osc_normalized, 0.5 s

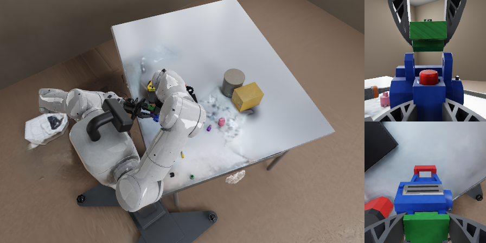R 286 145 209, -7 20 -98, -85 -52 -4, 38. L 264 186 135, 52 -85 12, -85 -53 -4, 25. Camera -6 -449 1199, 30 41 -86, 81 -59 0

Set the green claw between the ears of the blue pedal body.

[0.006, -0.004, -0.031, 0.000, 0.000, 0.000, 1.00, 0.000, 0.000, 0.000, 0.000, 0.000, 0.000, 1.00]
